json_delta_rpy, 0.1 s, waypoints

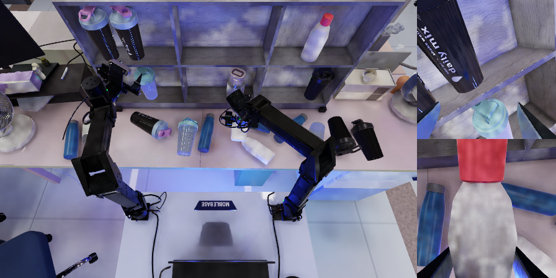R 343 -105 158, 41 -2 -91, -6 -100 -1, 62. L 478 335 323, 92 -38 -6, -37 -86 -35, 86. Camera -162 25 952, 47 1 -88, 0 -100 -1

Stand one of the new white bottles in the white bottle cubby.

{"right": {"position": {"x": 19.1, "y": -19.9, "z": 34.2}, "rotation": {"roll": 0.2, "pitch": -9.8, "yaw": 0.1}, "grip": 0.25}, "left": {"position": {"x": -9.9, "y": -0.3, "z": -22.4}, "rotation": {"roll": 7.6, "pitch": 4.3, "yaw": -8.1}, "grip": 1.00}}
